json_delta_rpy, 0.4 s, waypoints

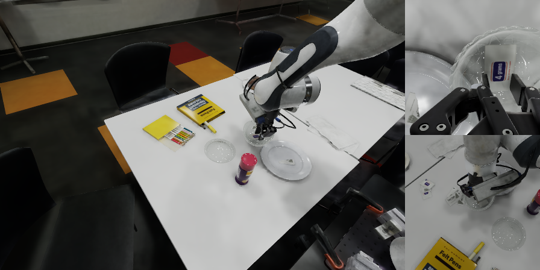R 553 -38 35, -1 0 -100, 91 -41 -1, 33. Camera 249 528 618, 53 -45 -72, -59 -80 7

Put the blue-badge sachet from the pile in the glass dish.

{"arm": {"position": {"x": 4.5, "y": -1.5, "z": -2.6}, "rotation": {"roll": -0.1, "pitch": -0.9, "yaw": 0.2}, "grip": 0.00}}
